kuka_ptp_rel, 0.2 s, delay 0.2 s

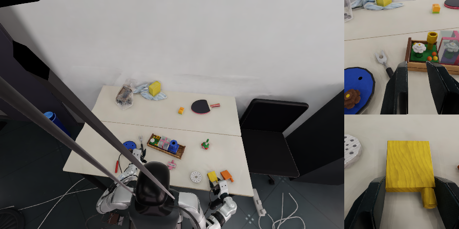R joints 15 -25 -45 14 17 -5 69, 180 -323 11, 85 35 -39, 37 -93 0, 48. L joints -2 40 -12 -45 -45 32 32, 297 132 106, 95 -18 -26, -19 -98 0, 21. Camera -119 -57 1012, 62 3 -79, 8 -100 3

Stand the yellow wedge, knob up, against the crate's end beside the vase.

R: PTP_REL {A1 -2.76, A2 -12.94, A3 4.76, A4 -9.93, A5 -1.22, A6 18.14, A7 -2.28}
R: GRIP(33.3)
L: GRIP(20.8)
